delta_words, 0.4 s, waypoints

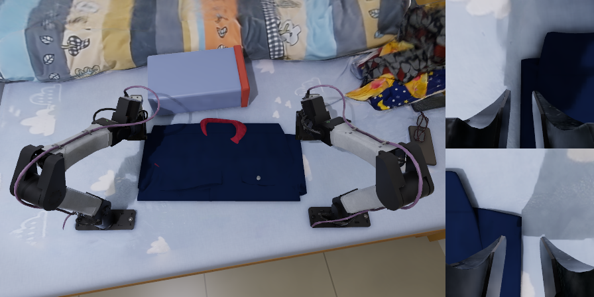R 286 920 515, 1 80 60, 100 -1 -1, 36. L -327 922 521, -1 80 60, 100 1 0, 22. Camera 983, -2 90 44, 100 2 0

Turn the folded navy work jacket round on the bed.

R left 3 down 30 away 4 tipaway 1 close 1 L down 31 away 3 tipaway 1 close 1
